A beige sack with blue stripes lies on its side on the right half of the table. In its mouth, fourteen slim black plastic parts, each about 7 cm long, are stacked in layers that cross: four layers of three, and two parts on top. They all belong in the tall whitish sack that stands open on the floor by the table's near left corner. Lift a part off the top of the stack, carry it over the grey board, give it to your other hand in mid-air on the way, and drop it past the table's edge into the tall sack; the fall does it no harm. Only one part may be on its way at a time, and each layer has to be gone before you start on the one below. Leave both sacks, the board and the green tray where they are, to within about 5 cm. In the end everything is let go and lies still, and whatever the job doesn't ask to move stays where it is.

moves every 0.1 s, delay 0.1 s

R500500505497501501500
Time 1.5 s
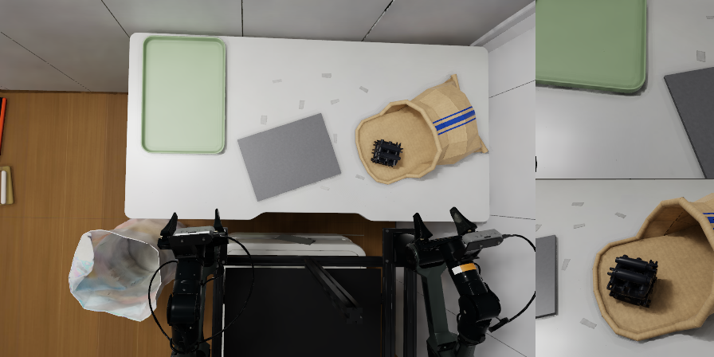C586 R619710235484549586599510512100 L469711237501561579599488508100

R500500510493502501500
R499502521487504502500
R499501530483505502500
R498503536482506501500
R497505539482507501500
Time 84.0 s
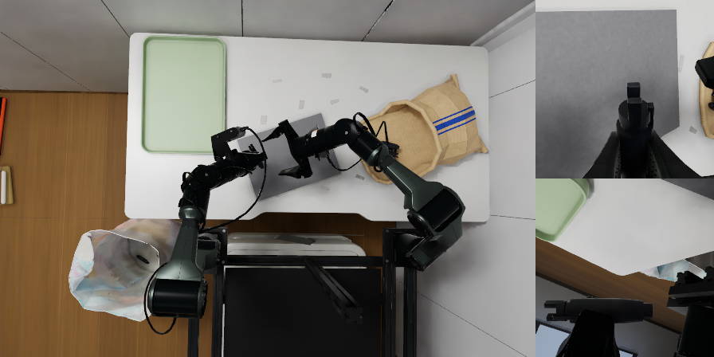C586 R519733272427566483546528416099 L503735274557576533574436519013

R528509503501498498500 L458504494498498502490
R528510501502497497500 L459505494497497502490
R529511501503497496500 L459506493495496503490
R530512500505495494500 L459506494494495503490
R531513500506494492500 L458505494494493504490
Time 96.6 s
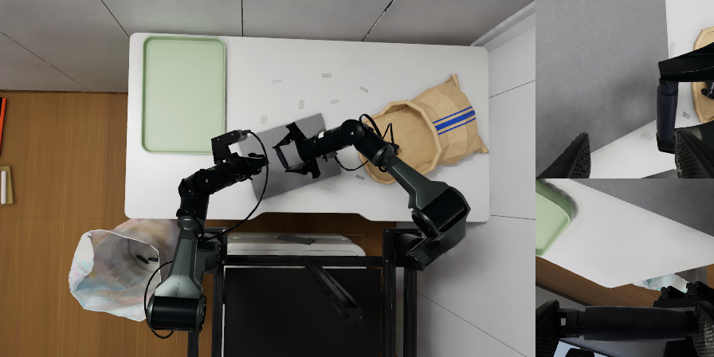C586 R523738271429568482548528417071 L508728270557576531576437516044

R481488500 L517510507
R483488500 L515511506
R486490499 L511509505
R489491500 L509508504
R491492500 L507508504
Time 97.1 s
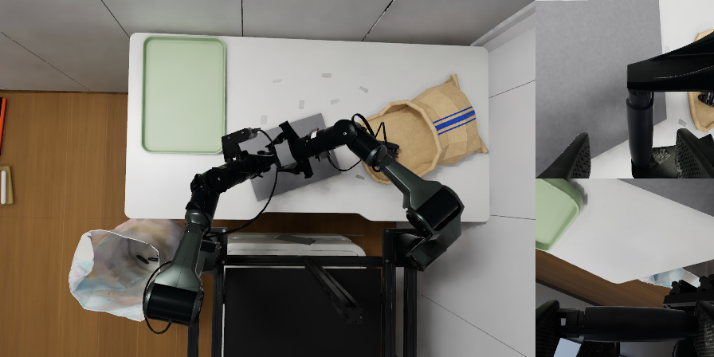C586 R518736272428567482547528416071 L514730272557575532575436516044

R491492500 L507509503
R491492500 L507509503
R491492500 L507510503
R492492500 L505507503
R494492500 L503505502
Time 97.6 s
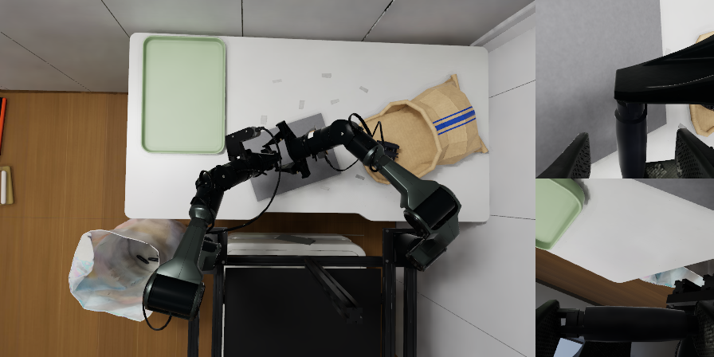C586 R516736272428567482547528416071 L516733273557575532575436517044

R495492500 L502503501
R495493500 L502503500
R495493500 L502503500
R496494500 L502503500
R498496500 L501502500
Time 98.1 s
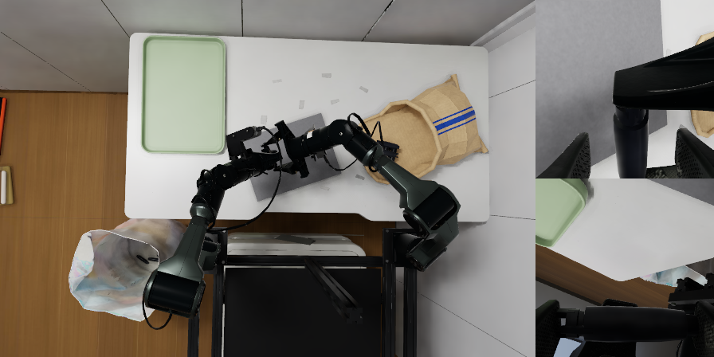C586 R515735272428567483547529416071 L516734274557576532575436517044

R499497499
hold
hold
hold
L500500500500500499460
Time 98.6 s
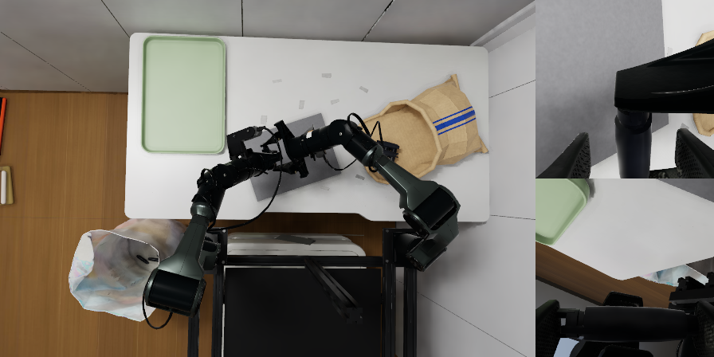C586 R515735272428567483547529416071 L516734274557576531575436517044

L500500500500500499460
L500500500500500500472
L500500500500500500488
L500499500500500500488
L500500500500500500488
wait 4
R502500500500500500530 L495499498
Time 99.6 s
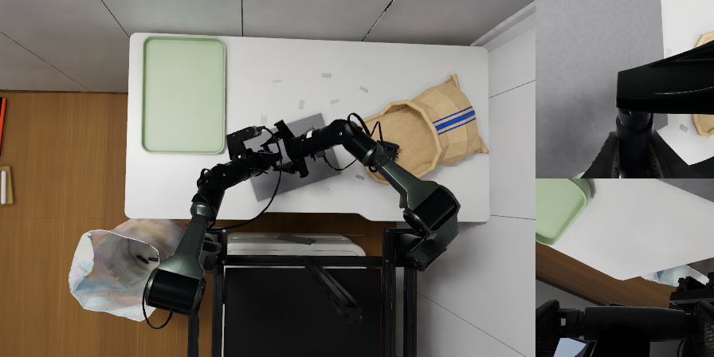C586 R515735272427567483546529416071 L516734274558575532575436517014

R504500501500500500530 L490499496
R509501503500500500524 L478500494
R514502504499500500505 L468500492
R521505505 L462501493
R526506506 L460502494500501501490
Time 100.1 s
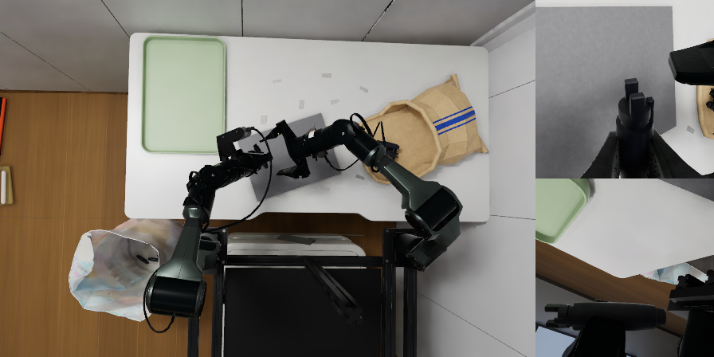C586 R516734272427566483546529416099 L509734273557575533574436518014

R528506506500499499500 L459503495499500501490
R529507505501499498500 L459504495498499502490
R529507503502498497500 L459505494496497503490
R530508502503496496500 L460505494495496503490
R530510502504495494500 L459505494494494504490
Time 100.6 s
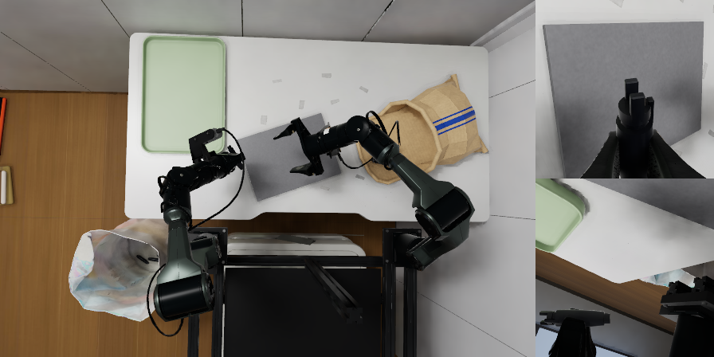C586 R527735274428567483546529416099 L489737272553578533575439525014

R532511502505494493500 L458504495494493505490
R532511501506493491500 L458505494494493505490
R533511501507493490500 L457505494493492505490
R533512501507493490500 L458505492493492504490
R533512501507493490500 L458505491493491504490
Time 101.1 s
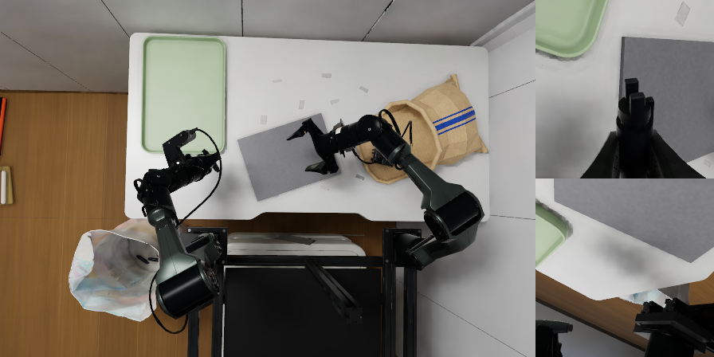C586 R537737275434574484554531422099 L474739271545584532576446536014

R534512501506492490500 L458505489493491504490
R534512501506492489500 L458505487493491505490
R534512502507492489500 L459505486493492505490
R534512502507493489500 L459505485492491505490
R534511502507493490500 L459505483492491504490
